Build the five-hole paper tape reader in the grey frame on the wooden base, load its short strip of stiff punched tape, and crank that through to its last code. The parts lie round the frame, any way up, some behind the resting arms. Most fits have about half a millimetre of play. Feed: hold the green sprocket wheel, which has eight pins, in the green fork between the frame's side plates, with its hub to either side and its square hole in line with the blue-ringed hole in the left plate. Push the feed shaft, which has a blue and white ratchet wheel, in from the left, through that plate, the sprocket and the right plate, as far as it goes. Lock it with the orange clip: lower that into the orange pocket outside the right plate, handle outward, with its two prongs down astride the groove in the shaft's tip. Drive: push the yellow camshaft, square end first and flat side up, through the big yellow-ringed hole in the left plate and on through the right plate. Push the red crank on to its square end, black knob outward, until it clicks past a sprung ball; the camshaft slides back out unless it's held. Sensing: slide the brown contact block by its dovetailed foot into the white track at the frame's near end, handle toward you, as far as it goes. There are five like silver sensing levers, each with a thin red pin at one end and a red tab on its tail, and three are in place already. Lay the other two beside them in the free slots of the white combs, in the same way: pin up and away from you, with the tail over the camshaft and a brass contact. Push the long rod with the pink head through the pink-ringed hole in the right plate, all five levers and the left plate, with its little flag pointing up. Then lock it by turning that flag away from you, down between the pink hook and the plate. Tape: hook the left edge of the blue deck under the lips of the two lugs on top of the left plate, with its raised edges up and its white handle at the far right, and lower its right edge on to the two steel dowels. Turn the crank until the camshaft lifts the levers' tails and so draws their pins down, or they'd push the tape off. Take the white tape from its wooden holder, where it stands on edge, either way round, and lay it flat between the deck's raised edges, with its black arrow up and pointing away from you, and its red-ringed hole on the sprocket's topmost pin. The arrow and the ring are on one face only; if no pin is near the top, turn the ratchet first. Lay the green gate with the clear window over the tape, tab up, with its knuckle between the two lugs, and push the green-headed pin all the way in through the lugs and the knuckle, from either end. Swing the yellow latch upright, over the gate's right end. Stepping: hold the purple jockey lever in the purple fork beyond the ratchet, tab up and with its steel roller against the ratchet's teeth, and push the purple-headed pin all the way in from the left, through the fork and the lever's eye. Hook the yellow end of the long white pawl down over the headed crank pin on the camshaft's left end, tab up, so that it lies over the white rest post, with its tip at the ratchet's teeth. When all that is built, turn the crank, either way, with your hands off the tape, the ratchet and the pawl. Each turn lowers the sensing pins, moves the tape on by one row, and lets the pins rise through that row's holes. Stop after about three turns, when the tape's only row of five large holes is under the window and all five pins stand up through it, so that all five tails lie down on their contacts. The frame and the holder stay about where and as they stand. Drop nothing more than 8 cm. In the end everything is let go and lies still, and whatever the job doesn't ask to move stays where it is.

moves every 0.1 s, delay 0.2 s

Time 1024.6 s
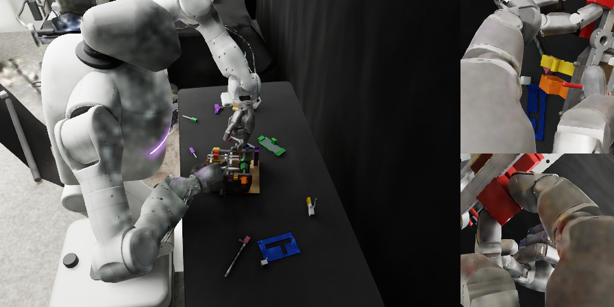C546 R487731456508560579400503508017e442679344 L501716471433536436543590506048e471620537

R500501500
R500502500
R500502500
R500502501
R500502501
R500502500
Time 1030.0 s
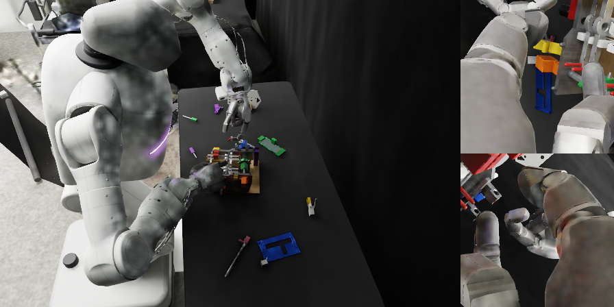C546 R487727453507560580400504506028e440676340 L500716483444543429556582506033e463619548

L500506513500496494500
L499504508500497497500
L499504507500496497500
L500506510501495495500
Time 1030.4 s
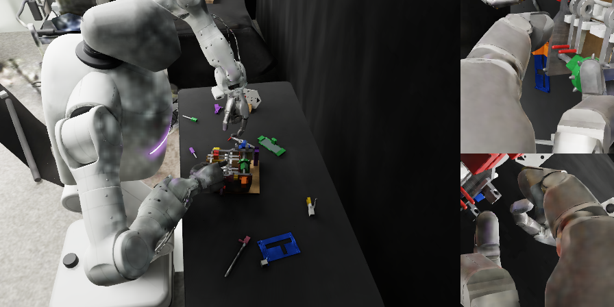C546 R487727453507560580400504506028e440676340 L500718488451547426561579509033e460619552

L499508512502495495500
L499508512501494494500
L499506509501496495500
L499506509502496496500
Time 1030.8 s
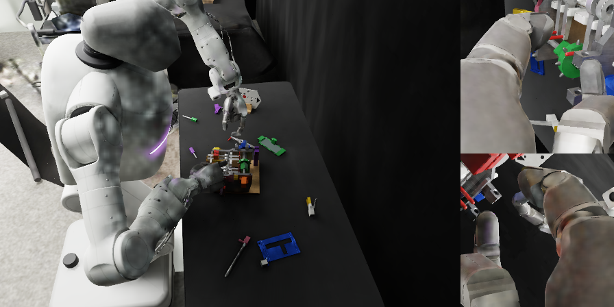C546 R487727453507560580400504506028e440676340 L500721492460551424566574515033e457619555

L500508510502494495500
L499509510502494495500
L498509510502494495500
L499506508501496497500
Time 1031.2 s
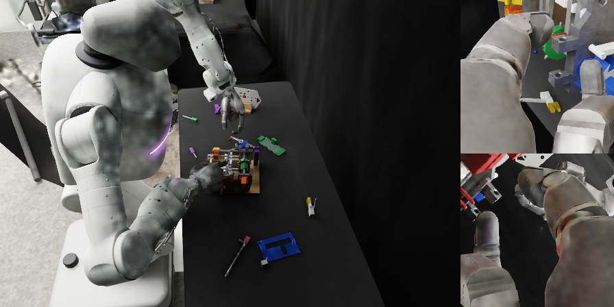C546 R487727453507560580400504506028e440676340 L500725497472556422570568524033e454621558

L499507507502496497500
L500509509503495495500
L499510510503495495500
L499510509503494495500
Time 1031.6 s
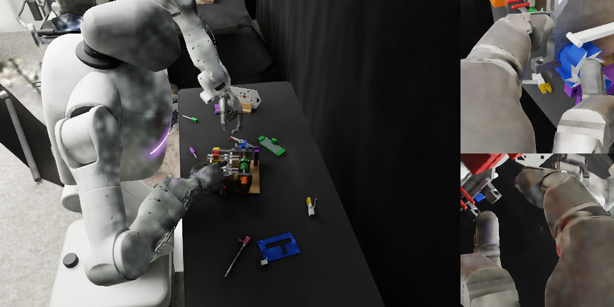C546 R487727453507560580400504506028e440676340 L500728501482560422572562531033e452622560

L499507506502496497500
L499507506503497497500
L499509508504495495500
L498511509504495495500
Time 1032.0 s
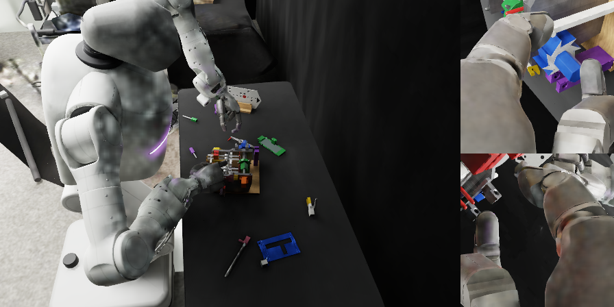C546 R487727453507560580400504506028e440676340 L500731504492564424573556539033e450624562

L499511509503495496500
L499508506502496497500
L499508506503496497500
L500510507504495496500
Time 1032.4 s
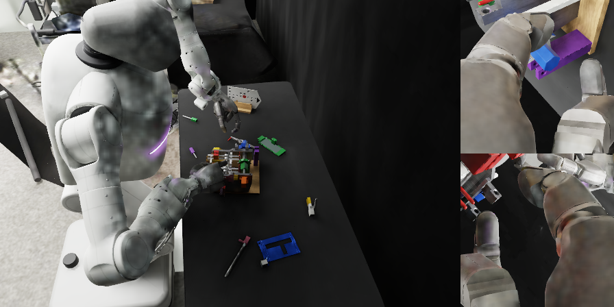C546 R487727453507560580400504506028e440676340 L500736508501568427573549547033e450627562

L499511507504495496500
L499511507504495496500
L500509506503496496500
L500509506503496496500
